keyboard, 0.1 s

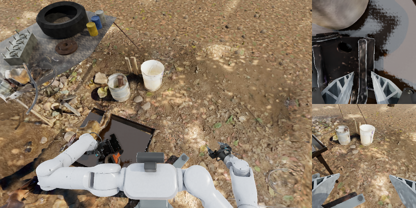R 385 1090 332, -27 60 75, 94 -1 35, 82. L -444 1293 354, 7 100 5, -84 9 -53, 28. Camera 1336, 0 86 52, 100 0 0

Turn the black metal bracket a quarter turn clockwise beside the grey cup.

L> r22 x1
